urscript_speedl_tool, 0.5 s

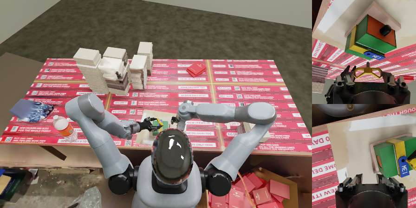R 113 1088 566, -15 96 24, -94 -21 26, 34. L 5 1054 564, 74 51 44, -54 6 84, 66. Camera 1192, -1 83 56, 100 2 0

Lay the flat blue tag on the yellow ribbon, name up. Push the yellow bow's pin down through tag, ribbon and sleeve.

speedl(in_tool([0.000, 0.000, 0.000, 0.00, 0.00, 0.00]), a=5) # right
rq_move(169) # right
speedl(in_tool([0.023, -0.005, 0.017, 0.06, -0.02, 0.16]), a=5) # left
rq_move(116) # left
